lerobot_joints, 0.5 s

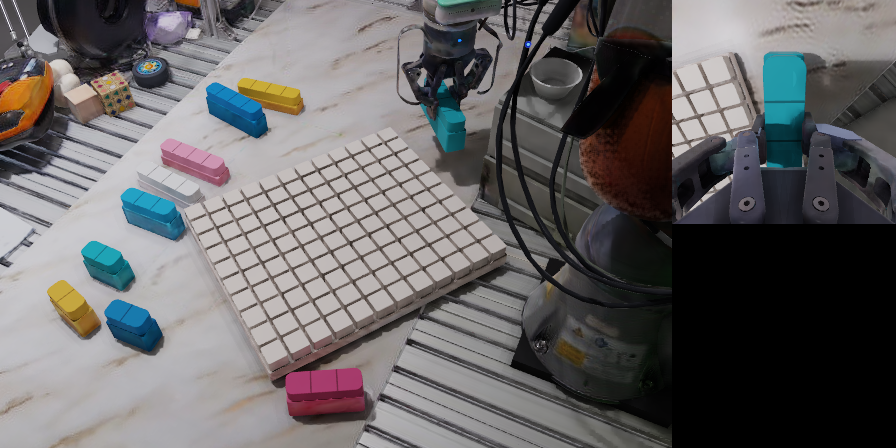R joints -36 16 -1 -117 0 47 14, 320 -241 111, -1 0 -100, -76 -65 1, 31. Camera 75 552 758, 33 -58 -75, -89 -45 -5
{"j1.pos": -36.1, "j2.pos": 15.8, "j3.pos": -0.6, "j4.pos": -117.0, "j5.pos": -0.4, "j6.pos": 47.3, "j7.pos": 13.9, "grip.pos": 37}

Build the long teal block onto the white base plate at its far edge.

{"j1.pos": -34.4, "j2.pos": 16.0, "j3.pos": -0.1, "j4.pos": -116.5, "j5.pos": -0.7, "j6.pos": 47.4, "j7.pos": 13.7, "grip.pos": 0}
